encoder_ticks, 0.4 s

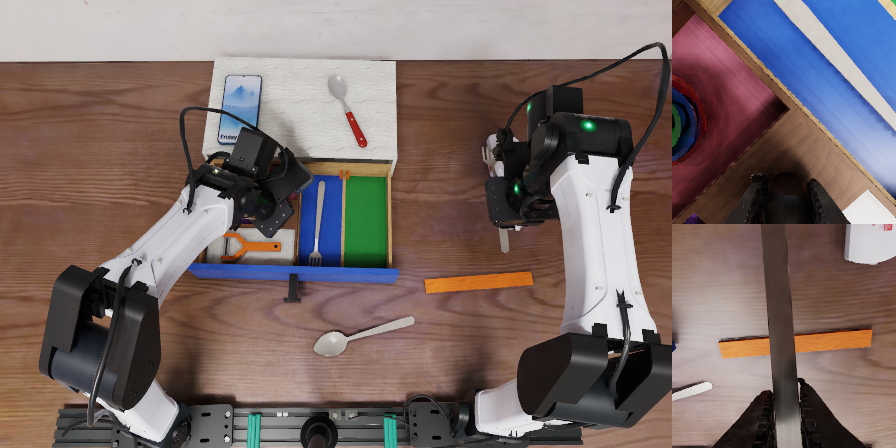R joints -7 100 95 -84 -1 -9, 314 -293 192, 0 0 -100, 2 -100 0, 11. L joints -23 108 75 -40 9 24, 375 77 69, 22 -24 -94, -73 -68 0, 18. Camera 75 -21 866, 32 -1 -95, -1 -100 1
1963,3181,3131,1087,2039,1942,11,1791,3276,2896,1597,2156,2317,18

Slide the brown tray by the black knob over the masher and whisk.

1963,3181,3131,1087,2039,1942,0,1799,3264,2886,1601,2163,2329,0
